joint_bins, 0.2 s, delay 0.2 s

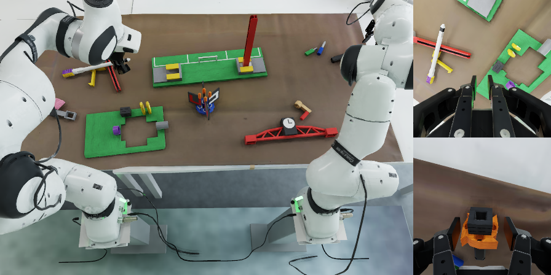R joints -6 42 -31 -77 30 110 35, 653 -708 69, 2 15 -99, -97 -23 -6, 60. L joints -21 -31 0 -140 11 115 29, 408 320 255, 15 15 -98, -77 -60 -21, 21. Camera -249 16 1089, 42 0 -91, -2 -100 -1

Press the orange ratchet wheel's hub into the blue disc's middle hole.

128 128 128 128 128 128 128 176 144 137 139 144 124 115 109 62
